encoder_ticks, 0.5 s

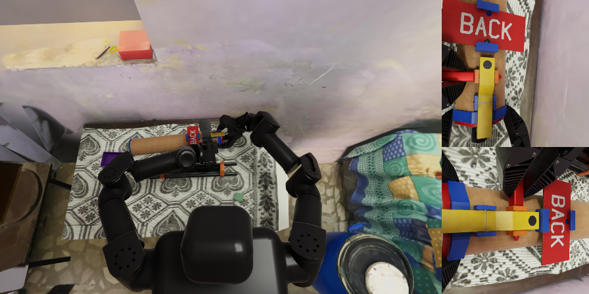R joints -58 -22 63 -62 -11 16 67, 540 -17 34, -5 64 -76, 100 8 0, 84. L joints -71 31 -87 -106 127 8 82, 492 37 90, 50 4 -87, 8 -100 0, 13. Camera 72 -13 1153, 35 -1 -94, -4 -100 -1
1386,1796,2766,1348,1928,2234,2805,84,1244,2399,1054,847,3491,2135,2986,13

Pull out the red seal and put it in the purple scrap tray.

1386,1796,2767,1348,1927,2234,2805,67,1219,2411,1004,792,3500,2078,2992,0
